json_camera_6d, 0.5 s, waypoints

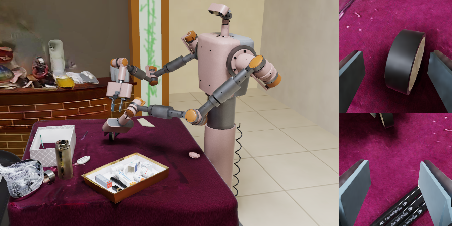R -311 -18 2150, -14 98 -13, -96 -10 24, 40. L -327 116 2045, -47 42 78, 87 7 48, 54. Camera 857, 0 -94 -34
{"right": {"position": [-0.311, -0.018, 2.150], "rotation": [-0.226, -0.163, -0.960, -0.965, -0.100, 0.244], "gripper": 0.040}, "left": {"position": [-0.327, 0.116, 2.045], "rotation": [-0.148, -0.907, 0.395, 0.873, 0.068, 0.484], "gripper": 0.054}}

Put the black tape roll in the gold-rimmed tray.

{"right": {"position": [-0.311, -0.018, 2.150], "rotation": [-0.228, -0.163, -0.960, -0.965, -0.097, 0.245], "gripper": 0.040}, "left": {"position": [-0.326, 0.133, 2.053], "rotation": [-0.162, -0.905, 0.394, 0.871, 0.057, 0.487], "gripper": 0.054}}
